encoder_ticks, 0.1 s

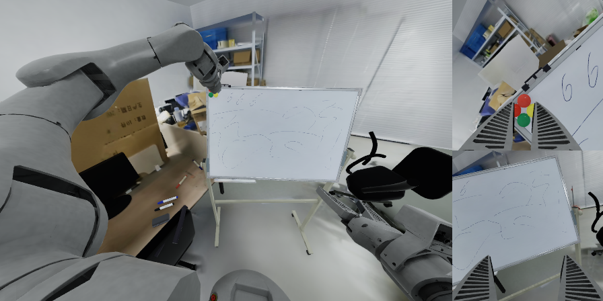R joints -139 -36 19 -166 46 4 -29, 363 -245 279, 94 3 -33, -7 -95 -30, 119. L joints -59 48 89 -98 -86 65 39, 808 253 547, 91 17 -37, -16 -69 -71, 33. Base. Head 12 36. Camera 48 37 675, 79 20 -58, 19 -98 -8
466,1634,2266,156,2570,2095,1714,119,1376,2600,3060,928,1070,2782,2491,33,0,0,2048,2181,2456

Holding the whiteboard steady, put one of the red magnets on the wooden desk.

466,1634,2266,156,2570,2095,1714,119,1376,2595,3059,931,1068,2782,2502,35,0,0,2048,2181,2456
